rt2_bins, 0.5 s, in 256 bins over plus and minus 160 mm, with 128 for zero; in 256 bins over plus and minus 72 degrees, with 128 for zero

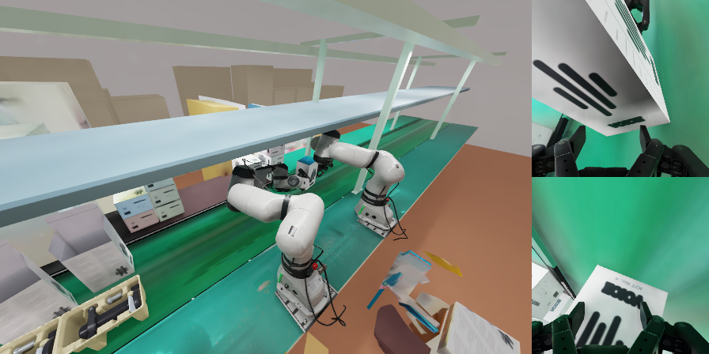R 506 -382 44, 14 78 -61, -91 -15 -40, 70. L 482 -210 41, 45 -69 -56, -85 -13 -52, 70. Camera -245 678 790, 67 -52 -53, -61 -79 1

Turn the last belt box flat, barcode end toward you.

0 127 132 128 128 128 128 54 128 127 127 128 128 128 54
